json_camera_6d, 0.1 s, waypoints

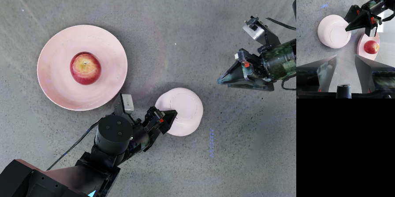R 158 -32 567, -67 28 69, -74 -19 -64, 33. L 45 49 671, 70 -36 62, -40 51 76, 56. Camera 719, 0 -22 -98
{"right": {"position": [0.158, -0.032, 0.567], "rotation": [0.049, 0.941, -0.334, -0.740, -0.190, -0.645], "gripper": 0.033}, "left": {"position": [0.045, 0.049, 0.671], "rotation": [0.592, 0.778, -0.211, -0.405, 0.513, 0.757], "gripper": 0.056}}

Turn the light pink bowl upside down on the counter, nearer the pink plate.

{"right": {"position": [0.159, -0.032, 0.567], "rotation": [0.049, 0.941, -0.336, -0.742, -0.191, -0.643], "gripper": 0.034}, "left": {"position": [0.044, 0.046, 0.673], "rotation": [0.598, 0.777, -0.197, -0.413, 0.509, 0.755], "gripper": 0.078}}
